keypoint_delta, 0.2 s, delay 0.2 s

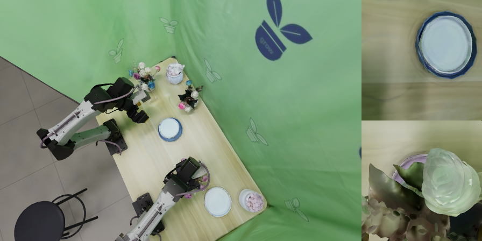R 47 909 -34, 31 94 13, 47 -3 -88, 77. L -184 846 261, 54 84 -1, 51 -33 -79, 93. Camera 1035, 0 97 24, 100 0 0

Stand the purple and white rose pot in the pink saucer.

R495499495524492486496497533 L500500500502499497497502504
